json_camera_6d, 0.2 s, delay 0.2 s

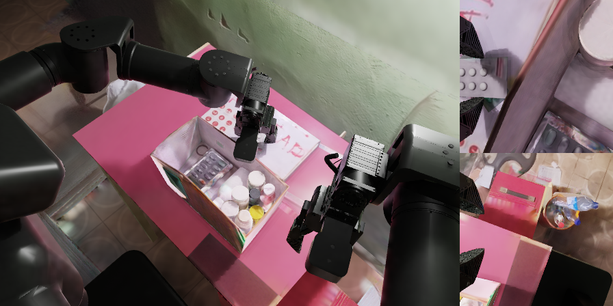R 152 186 653, -6 65 76, -91 -34 22, 44. L 71 -40 982, 6 32 95, -97 -22 14, 49. Camera 876, -1 -51 -86
{"right": {"position": [0.152, 0.186, 0.653], "rotation": [-0.399, 0.679, -0.617, -0.915, -0.340, 0.218], "gripper": 0.044}, "left": {"position": [0.071, -0.040, 0.982], "rotation": [-0.251, 0.923, -0.293, -0.966, -0.220, 0.137], "gripper": 0.049}}

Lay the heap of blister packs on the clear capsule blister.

{"right": {"position": [0.152, 0.186, 0.653], "rotation": [-0.399, 0.679, -0.617, -0.915, -0.338, 0.219], "gripper": 0.045}, "left": {"position": [0.071, -0.044, 0.976], "rotation": [-0.250, 0.923, -0.292, -0.966, -0.218, 0.136], "gripper": 0.042}}
